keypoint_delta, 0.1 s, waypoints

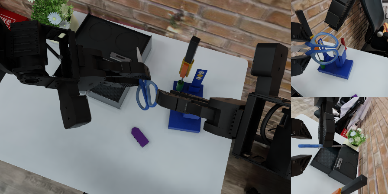R 47 477 194, -65 59 48, 74 63 23, 35. L -11 505 256, 73 64 24, -66 75 -2, 30. Camera 771, 0 93 38, 100 0 0

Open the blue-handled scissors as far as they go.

R475521515511511502486491494 L500500499521477501481523500
